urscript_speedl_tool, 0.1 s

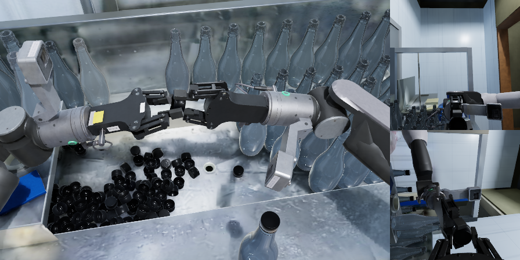R -23 356 351, -98 -19 -8, 19 -98 1, 29. L -34 361 349, 98 -19 7, 7 0 -100, 28. Camera 746, 0 77 64, 100 0 0

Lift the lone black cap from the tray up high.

speedl(in_tool([0.000, 0.000, 0.000, 0.00, 0.00, 0.00]), a=5) # right
rq_move(178) # right
speedl(in_tool([-0.002, -0.006, 0.000, 0.00, 0.00, 0.00]), a=5) # left
rq_move(38) # left
